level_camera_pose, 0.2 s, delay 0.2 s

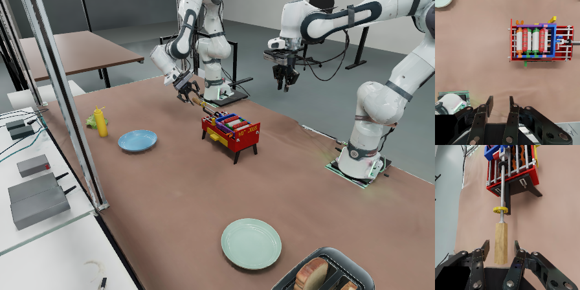R -124 655 1463, 59 81 0, -70 51 -50, 50. L 295 467 1179, 0 100 0, -59 0 80, 32. Camera 806, 0 55 84, 100 0 0
R469664616559581500430551450050 L574617545500600500441500580032

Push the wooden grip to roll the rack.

R469663616559581500430551450050 L574617545500600500440500580031
